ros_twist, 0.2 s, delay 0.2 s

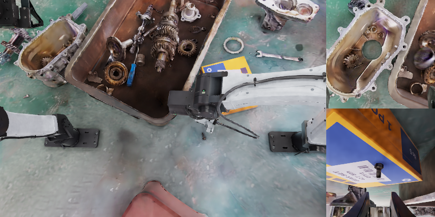R 144 -112 118, 59 -25 -77, 35 94 -4, 22. L 270 441 295, 43 -1 -90, -1 -100 0, 98. Camera -114 6 705, 31 8 -95, 3 -100 -8

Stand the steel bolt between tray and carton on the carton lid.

right_twist: {linear: {x: -0.113, y: 0.033, z: -0.041}, angular: {x: 0.10, y: 0.64, z: 0.15}}
right_gripper: {position: 0.022}
left_twist: {linear: {x: 0.000, y: 0.000, z: 0.000}, angular: {x: 0.00, y: 0.00, z: 0.00}}
left_gripper: {position: 0.098}
